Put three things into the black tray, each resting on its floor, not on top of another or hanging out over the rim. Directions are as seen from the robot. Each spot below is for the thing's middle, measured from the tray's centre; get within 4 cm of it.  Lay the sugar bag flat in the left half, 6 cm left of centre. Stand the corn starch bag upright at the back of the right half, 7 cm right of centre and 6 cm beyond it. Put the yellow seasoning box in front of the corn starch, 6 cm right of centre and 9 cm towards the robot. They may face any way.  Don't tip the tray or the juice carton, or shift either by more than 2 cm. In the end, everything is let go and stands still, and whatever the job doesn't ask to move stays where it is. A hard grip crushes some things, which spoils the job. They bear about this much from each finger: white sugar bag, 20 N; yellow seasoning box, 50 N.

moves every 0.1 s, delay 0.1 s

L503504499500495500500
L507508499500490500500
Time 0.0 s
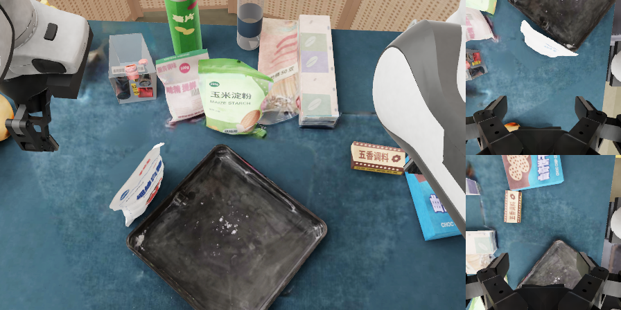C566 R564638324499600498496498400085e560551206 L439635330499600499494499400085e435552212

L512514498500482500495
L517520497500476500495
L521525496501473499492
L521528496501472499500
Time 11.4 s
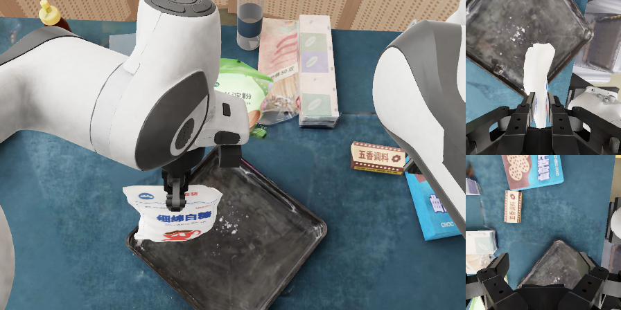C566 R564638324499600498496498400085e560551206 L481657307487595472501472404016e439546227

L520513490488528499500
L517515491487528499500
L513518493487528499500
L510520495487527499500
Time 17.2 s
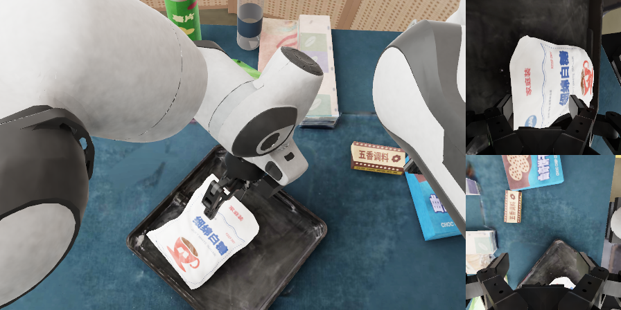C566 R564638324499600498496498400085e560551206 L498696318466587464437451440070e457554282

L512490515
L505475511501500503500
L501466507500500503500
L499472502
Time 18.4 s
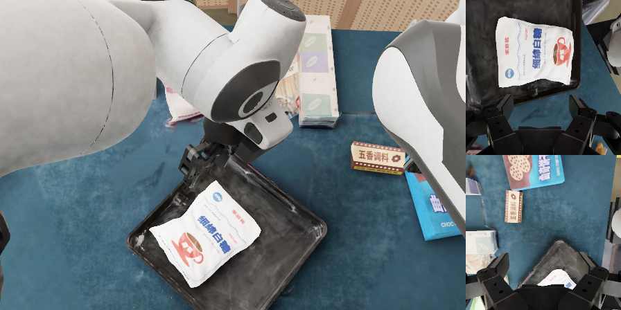C566 R564639325499600499496499400085e560551208 L486673326469591472435459436070e448546263

R507530518499502496500 L465491490505499493500
R509537523499503495500 L465490490506499492500
R511543527499504494500 L462488491506499492500
R509537522499503494500 L469492491505499492500
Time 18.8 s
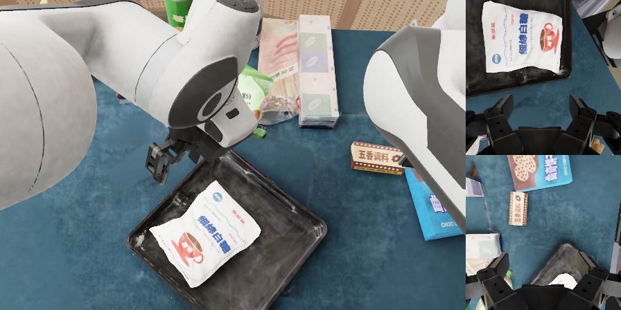C566 R566646330501600500494500400085e560548215 L475667325474594476434465434070e444544251

R509539523498503494500 L468490491505500492500
R510538525499503494500 L467490492506500492500
R511540528499504494500 L463488492506500491500
R509533524499503495500 L470492493505500492500
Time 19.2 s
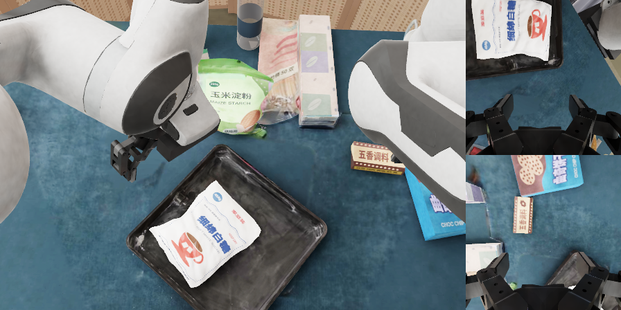C566 R568657336506600499492499400085e560545227 L464662325478596481432471432070e439544238

R509535525499503494500 L469491493506500492500
R509537526499503494500 L468490493506500492500
R510541528499503494500 L464488494507500492500
R508535523499503495500 L470491494506500493500
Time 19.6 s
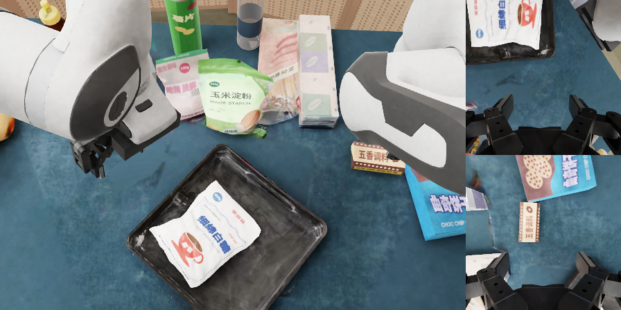C566 R570666341510599498490499401085e560544240 L454656325484598486431479431070e436546227

R509538521499503495500 L468490494506500493500
R509540519499503495500 L466489494506501494500
R510544518500503495500 L461487494506501494500
R508537515500503496500 L466491494505501495500
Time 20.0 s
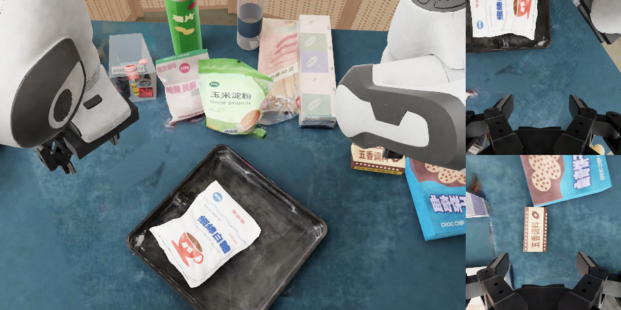C566 R573676346515599497488499401085e561544252 L444651325492599492430488429070e434549217

R506534512500503497500 L466491493504501496500
R506529510500502497500 L470493493503501497500
R505525509500502497500 L472494493503501498500
R505522508500502497500 L475496494502501498500
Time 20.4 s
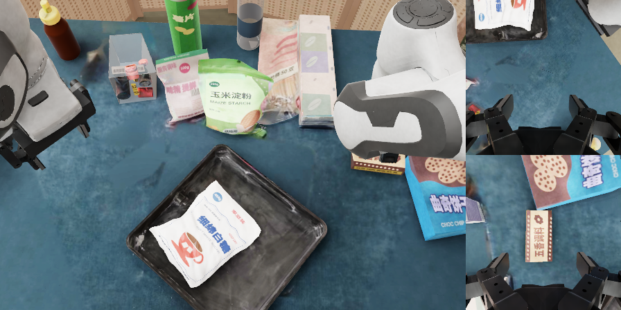C566 R575685347518598496486499401085e563546261 L435646325497600496430495429070e433552211

R504519507 L478498494
R503515507 L484501494501502499500
R503513507 L486502495
R503512506 L488502495
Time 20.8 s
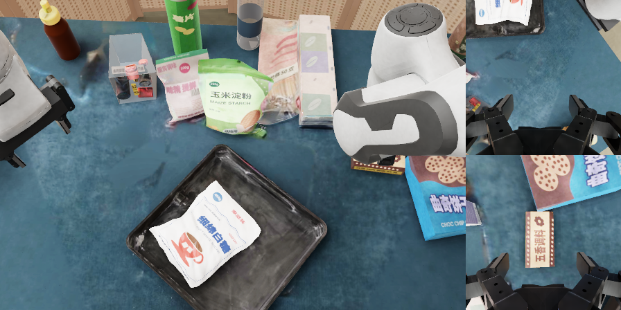C566 R575688348519598495485498401085e563547265 L431644325499600499430499429070e433554208

R504511505 L487502495500501500500
R504512505501501499500 L487502495
R504512505 L486502495500501500500
R504512505 L487502496
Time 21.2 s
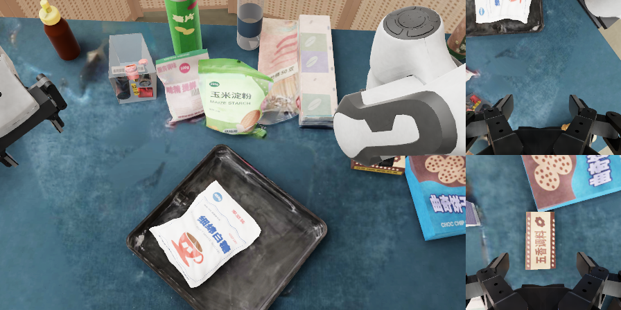C566 R576690348519598496485498401085e564547267 L428643324500600500430500429070e433555206

R503510505 L490503496
R503508505 L492504496
R503506505 L494504496
R503506505 L494505497
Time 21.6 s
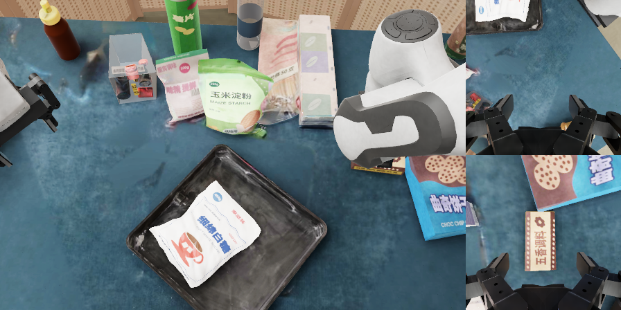C566 R576691348519598495485498401085e564548268 L427642324500600501430501429070e433555206

R503506504 L494505497
R503506504 L494505497
R502505502 L496505497
R501502502 L498504498
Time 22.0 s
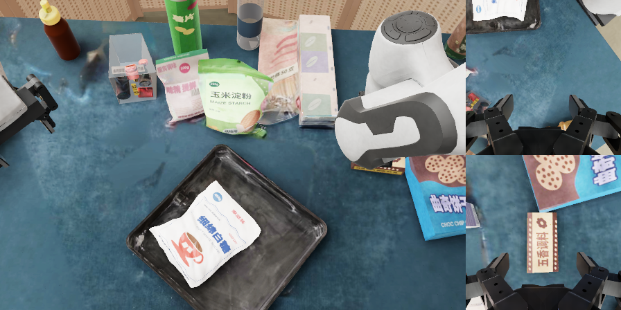C566 R576692349520598496484499401085e564548269 L425642324500600500429500429070e433555206

L501504499
L502503500
R500498500 L502502501
R500498499 L502501501
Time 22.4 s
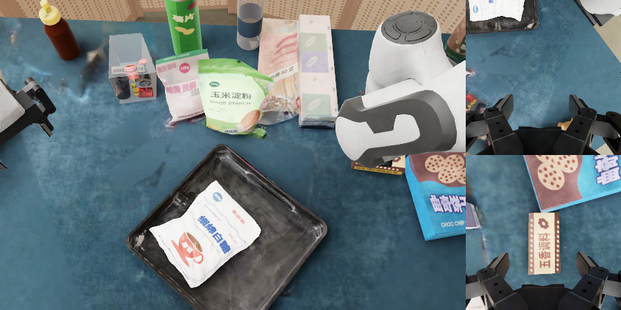C566 R577693349520598496484499401085e565549270 L425643323500600499429499429070e433555206

R499499498 L502500502
R499499498 L502500502
R499499498 L501500502
R499499498
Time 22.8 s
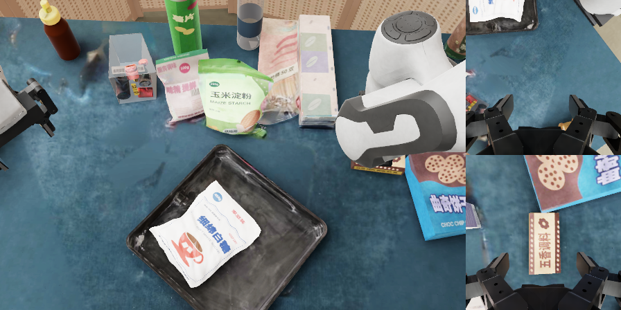C566 R577693349520598496484499401085e565549270 L426643323500600499429499430070e432555206

R499499498
R499499498
R499499498
R499499498
R499499498
R499499498
R499499498
R499499498
R499499498
R500498499
R500498499
R500498500
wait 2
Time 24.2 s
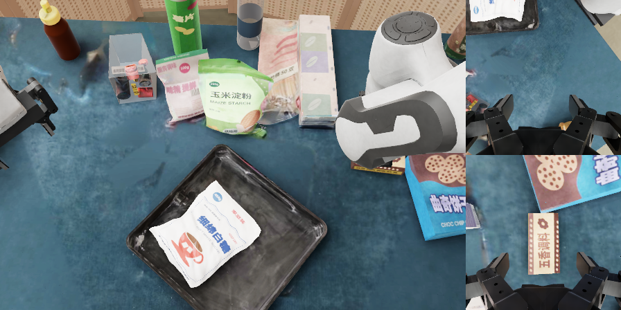C566 R577693349520598496484499401085e564548270 L426643323500600500429500430070e432555206

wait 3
R501509499
R503518499
R505526499
R506532501
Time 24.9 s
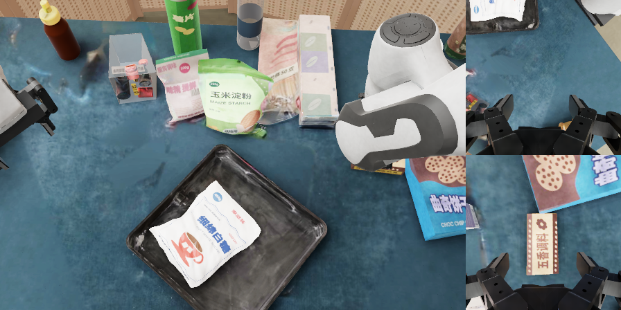C566 R577694348521598496485500401085e565549271 L426643323500600500429499429070e432555206

R507533502
R506530504
R506526505500501500494
R505522507500501500494
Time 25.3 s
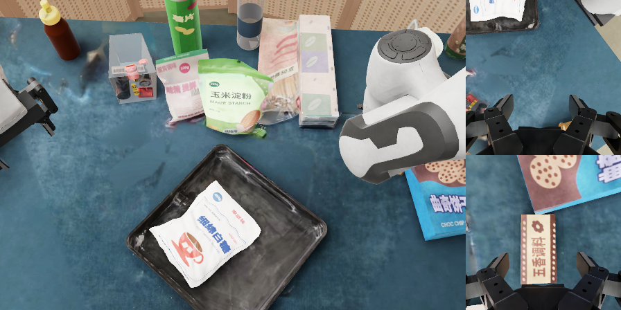C566 R578700346520598496485499401084e566550275 L426643323500600499429499429070e432555206

R505520508500501500495
R504519509
R504517510
R504517510
